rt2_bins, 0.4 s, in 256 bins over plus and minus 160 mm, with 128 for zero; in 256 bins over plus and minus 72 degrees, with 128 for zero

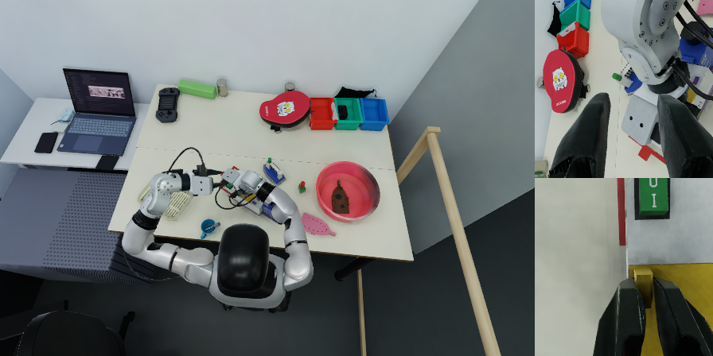R 325 74 94, 19 29 -94, 86 -51 1, 10. L 263 113 325, 43 -75 -50, -79 -4 -62, 27. Camera -127 -45 1083, 47 1 -88, 6 -100 2

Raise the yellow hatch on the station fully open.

0 124 125 141 154 113 127 255 128 128 128 128 128 128 180
